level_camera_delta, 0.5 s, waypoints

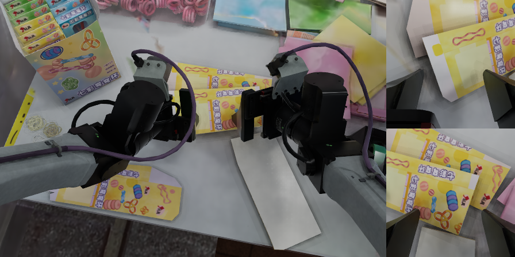R 127 648 310, -44 55 71, 90 21 39, 87. L -37 658 307, 40 57 72, 92 -29 -28, 87. Camera 697, 0 92 39, 100 0 0

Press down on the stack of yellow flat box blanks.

R491505497498500500501 L508502498500500500501
